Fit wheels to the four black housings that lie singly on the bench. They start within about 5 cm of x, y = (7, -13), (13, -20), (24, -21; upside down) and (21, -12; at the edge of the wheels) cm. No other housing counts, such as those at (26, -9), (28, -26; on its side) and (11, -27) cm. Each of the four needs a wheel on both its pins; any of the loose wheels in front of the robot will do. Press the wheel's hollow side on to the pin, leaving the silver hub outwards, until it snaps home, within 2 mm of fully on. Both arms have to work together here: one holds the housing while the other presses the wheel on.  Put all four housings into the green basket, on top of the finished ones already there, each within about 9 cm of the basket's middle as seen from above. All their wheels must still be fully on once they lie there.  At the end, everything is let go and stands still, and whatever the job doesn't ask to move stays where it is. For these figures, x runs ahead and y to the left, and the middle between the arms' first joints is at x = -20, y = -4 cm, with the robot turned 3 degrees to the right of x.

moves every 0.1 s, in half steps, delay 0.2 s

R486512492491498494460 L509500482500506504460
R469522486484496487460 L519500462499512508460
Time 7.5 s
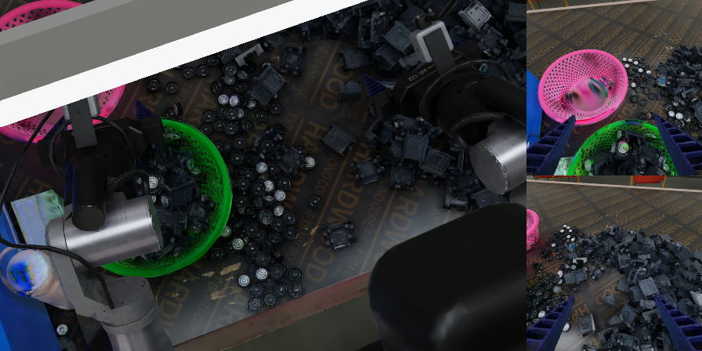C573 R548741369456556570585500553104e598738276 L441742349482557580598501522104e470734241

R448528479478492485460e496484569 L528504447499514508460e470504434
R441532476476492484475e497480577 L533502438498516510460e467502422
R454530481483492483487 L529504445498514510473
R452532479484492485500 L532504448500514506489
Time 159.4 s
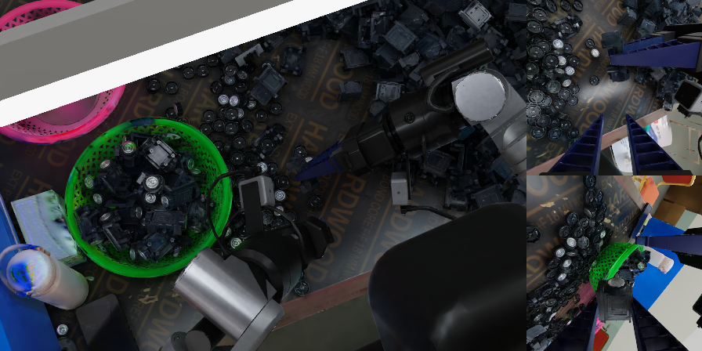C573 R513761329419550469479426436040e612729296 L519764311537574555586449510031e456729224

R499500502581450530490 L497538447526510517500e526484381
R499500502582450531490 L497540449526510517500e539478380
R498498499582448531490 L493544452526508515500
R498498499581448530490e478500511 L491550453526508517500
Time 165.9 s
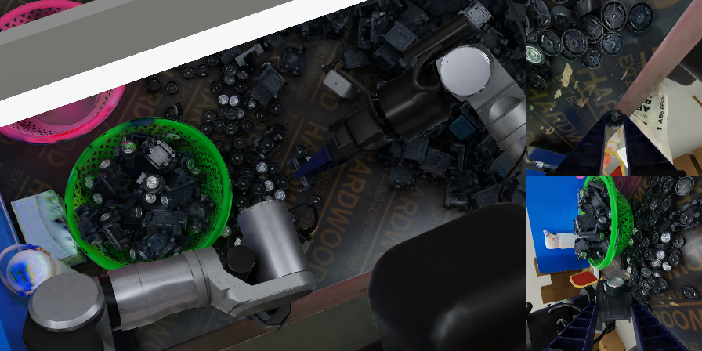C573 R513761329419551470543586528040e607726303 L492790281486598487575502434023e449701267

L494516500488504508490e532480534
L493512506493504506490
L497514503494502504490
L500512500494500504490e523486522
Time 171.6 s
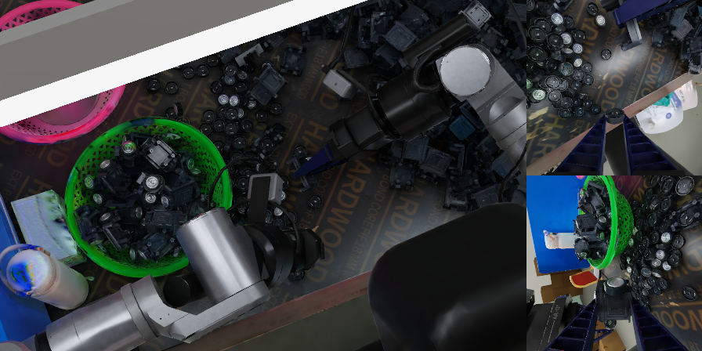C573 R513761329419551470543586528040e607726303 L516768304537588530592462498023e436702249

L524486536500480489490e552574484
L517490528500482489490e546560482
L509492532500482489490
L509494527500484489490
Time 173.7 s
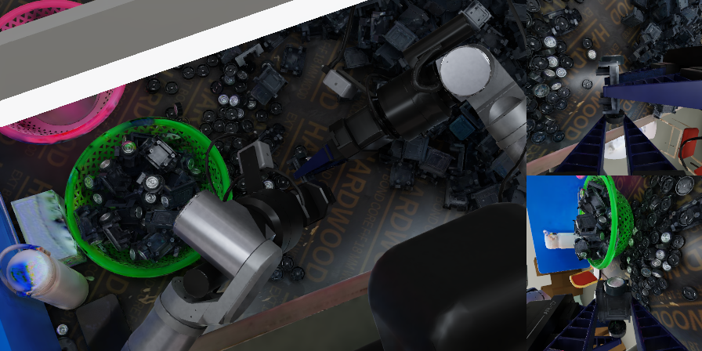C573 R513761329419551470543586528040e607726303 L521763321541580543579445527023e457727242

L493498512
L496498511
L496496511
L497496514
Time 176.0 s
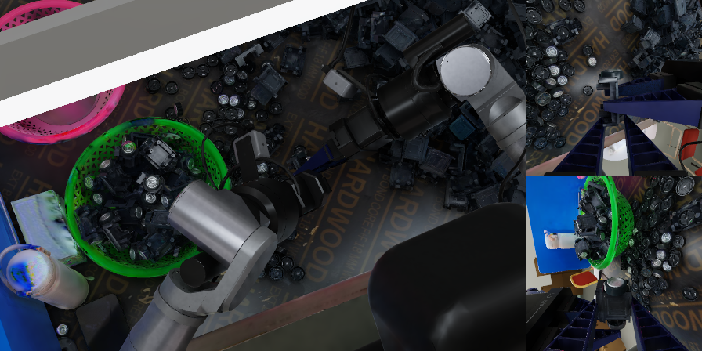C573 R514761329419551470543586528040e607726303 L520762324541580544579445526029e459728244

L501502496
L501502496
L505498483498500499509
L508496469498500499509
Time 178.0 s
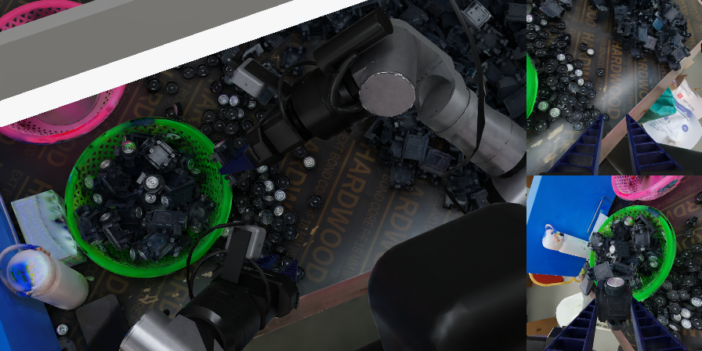C573 R484746329425564482536562570040e588719314 L508761297547567557588468465031e439712204

R435498496522490498490 L481512467514516508500
R433502495522488498490 L479514466514518508500
R434502493522488498490 L479520466512516509500
R437510496522492498490 L483522472512516509500
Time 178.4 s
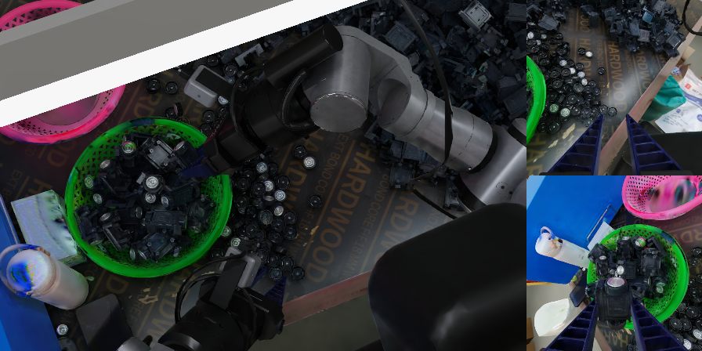C573 R470744328426566488531549581040e577715316 L504761291550563560584480450031e435701197

R433514495522490498490e451462509 L485524473514518508500
R438516494520490497490e455458510 L484524476512516507500
R442526500523490496490 L490522483510512506500e491484505
R441536498525490497490 L496520490510512506500e495496507
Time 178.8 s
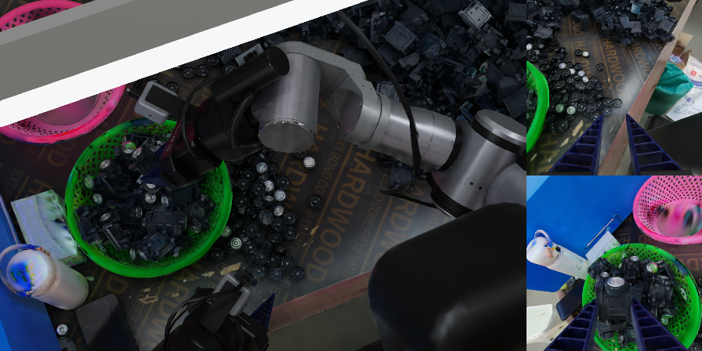C573 R456746327427568494525536590040e567710316 L500765287554559560578492438031e431692196

R446536496523492496490 L499520493507510505500
R462540498520492497490e466476493 L498514495
R474542500518492499490e478478500 L500506496
R487542506517494496490 L501502496
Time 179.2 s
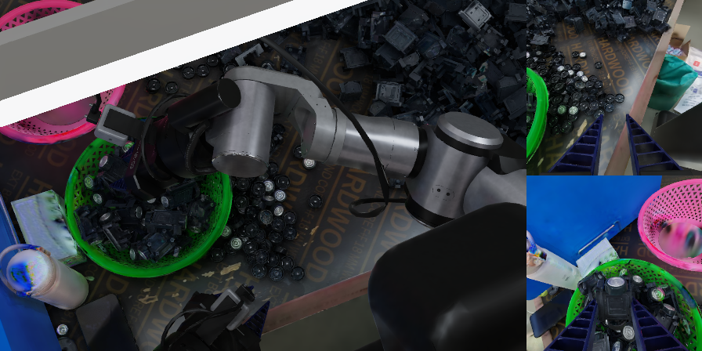C573 R444752327428569500519520596040e557705314 L499768285556557560573501431031e430690198

R493522501510496497490e489488500 Le500500500
R492516499507496499490 L501502496
R493516506509498499490 L501502496
R496520500509498499490 L501502496
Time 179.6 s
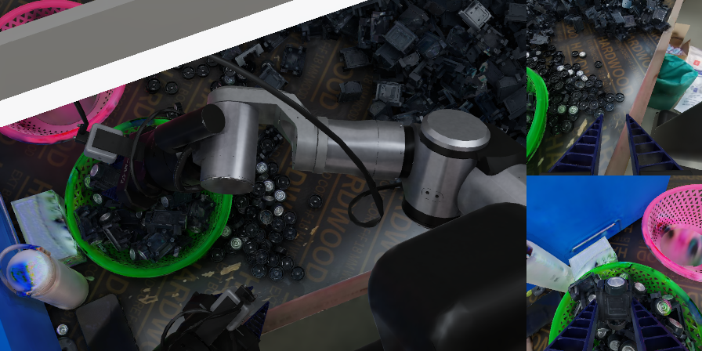C573 R441758327428569504516511598040e554702314 L499768285556557560573501431031e430689198

R498518499507496499490e496488505
R503520499505498498490e497486507
R503514508510498497490
R501514503507498499490
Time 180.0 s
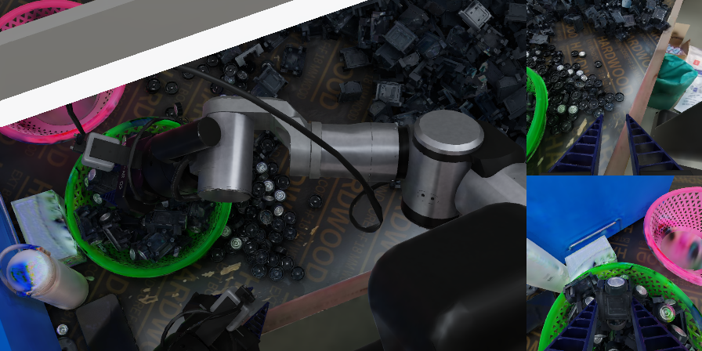C573 R440761327428569506514505599040e552701313 L499769285556557560573501431031e430689198

R499512502507498499490
R500514500507496499490
R500510500e499490504
R502506501e498488506
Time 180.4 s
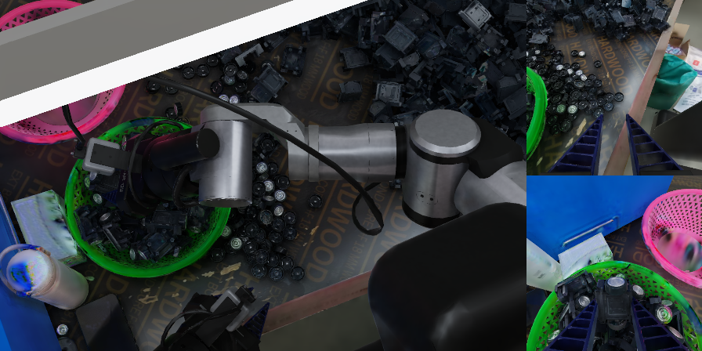C573 R439763327428569508512501599040e552700313 L499769285556557560573500431031e430689198

R504502506
R503502503
hold
hold
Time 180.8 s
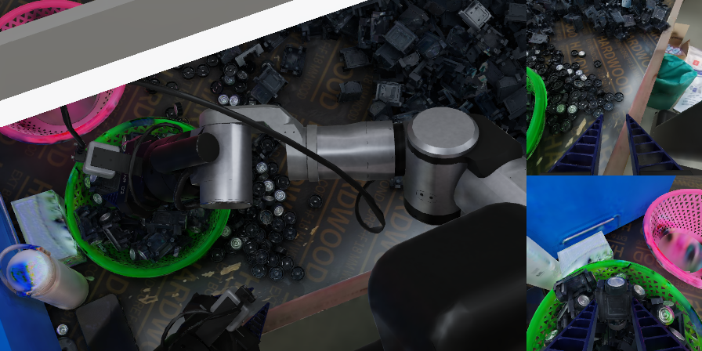C573 R440764327428569508511500599040e552699314 L499769285556557560573500431031e430689198

R501502503500502500514
R501502503500502500511
R502500501500500500509
hold
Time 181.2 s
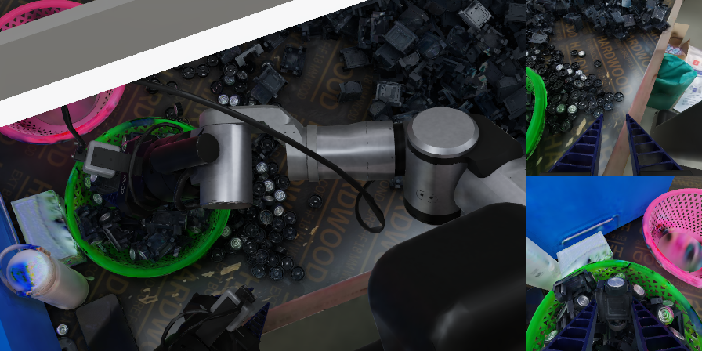C573 R440764327428569509512500599045e552699314 L499769285556557560573500431031e430689198

hold
hold
hold
hold
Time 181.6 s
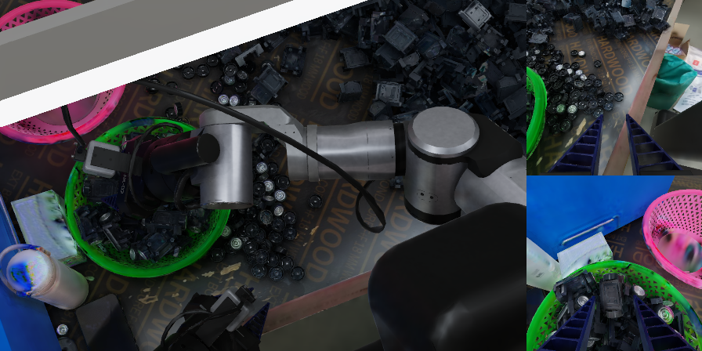C573 R439764327428569509512500599050e552699314 L499769285556557560573500431031e430689198

R504486500
R509470499
R518444503
R526428506
R542424513
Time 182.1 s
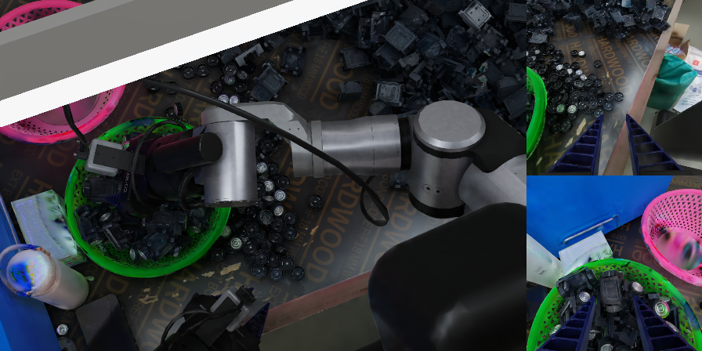C573 R443760327429570509512500599050e556697318 L499769285556557560573500431031e430689198

R556430512
R563448515e565478541
R559464513e563484532
R549478511
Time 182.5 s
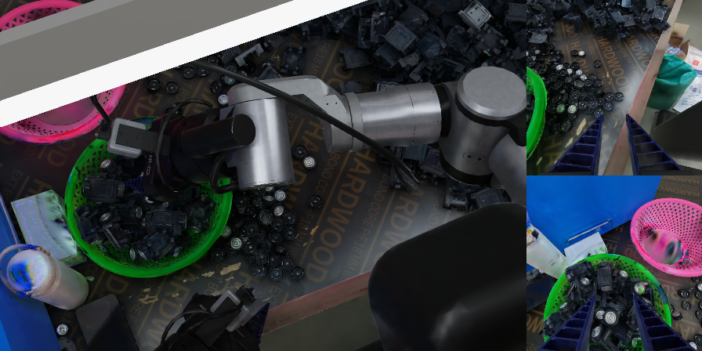C573 R452748330429570509512499599050e565694325 L499769285556557560573500431031e430689198

R542486508
R535484510
R532488511
R525490508
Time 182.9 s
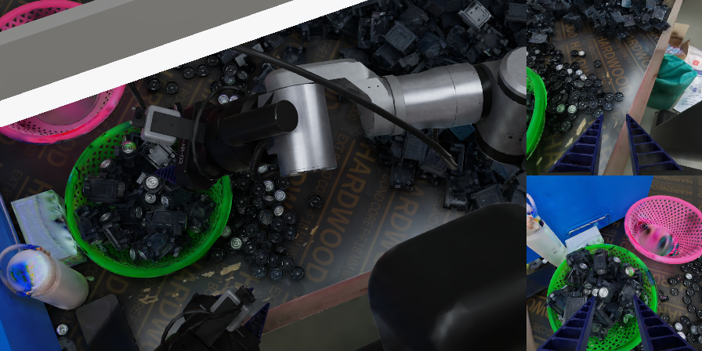C573 R463745332429570509511499599050e576692330 L499769285556557560573500431031e430689198

R517490507
R513490505
R511492504
R509494506
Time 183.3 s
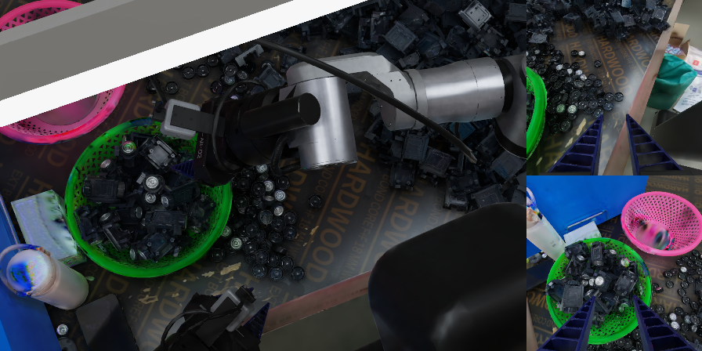C573 R469744333429570509512500599050e581691331 L499769285556557560573500431031e430689198

R507492505
R509490506
R509492506
R505492504
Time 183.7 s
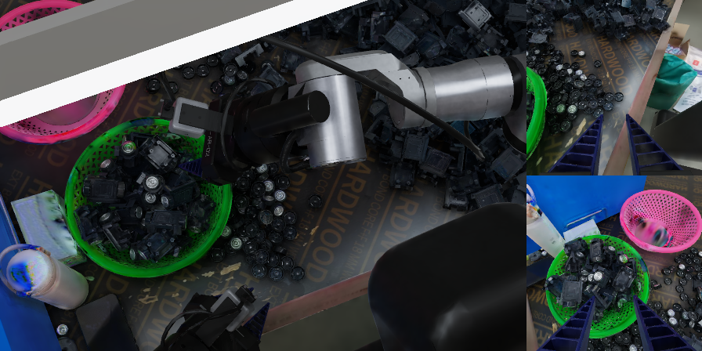C573 R471744334429570509512500599050e584691331 L499769285556557560573500431031e430689198

R499492502
R497492503
R497492503
R497492503
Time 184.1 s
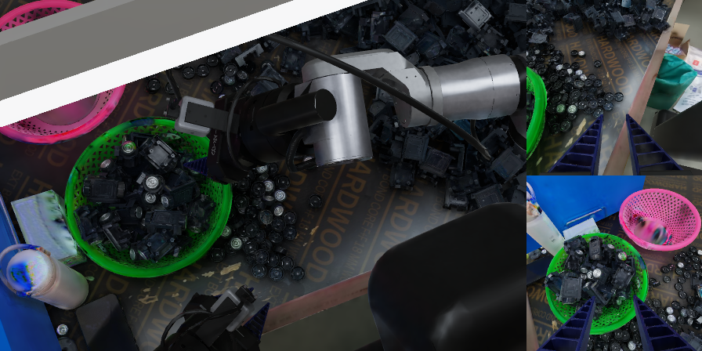C573 R473744334429570509511500599050e585691332 L499769285556557560573500431031e430689198

R497492503
R497492503
R497492503
R497494501
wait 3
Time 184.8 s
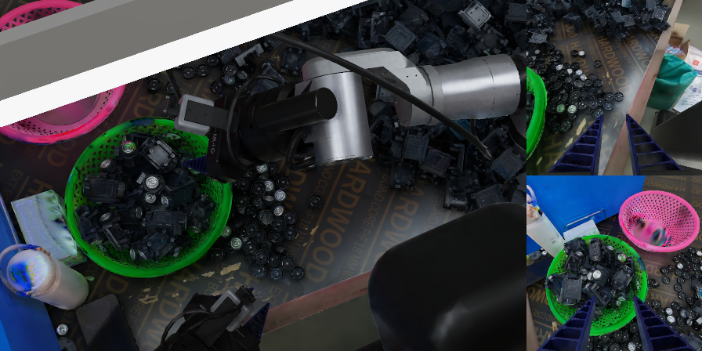C573 R472743335428569509512500599050e585691332 L499769285556557560573500431031e430689198

hold
hold
hold
hold
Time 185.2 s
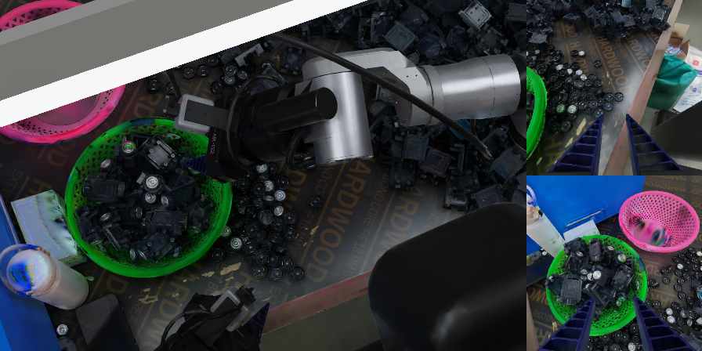C573 R472743335428569509512500599050e585691332 L499769285556557560573500431031e430689198

hold
hold
hold
hold
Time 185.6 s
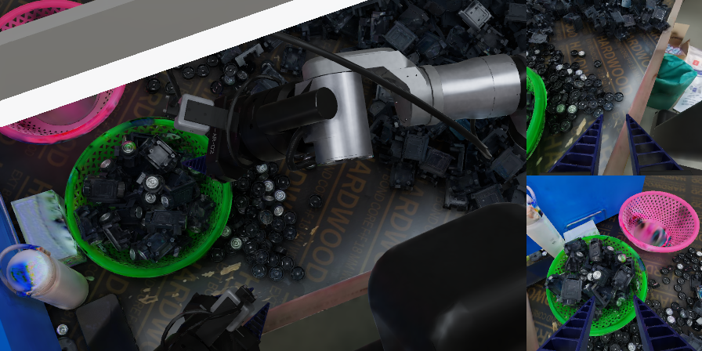C573 R472743335428569509512500599050e585691332 L499769285556557560573500431031e430689198

hold
hold
hold
hold
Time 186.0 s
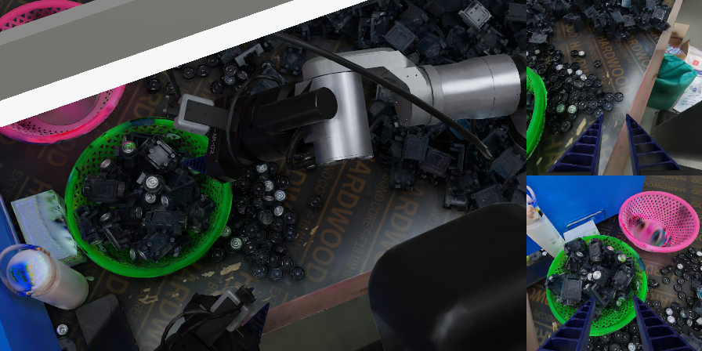C573 R472743335428569509512500599050e585691332 L499769285556557560573500431031e430689198

done
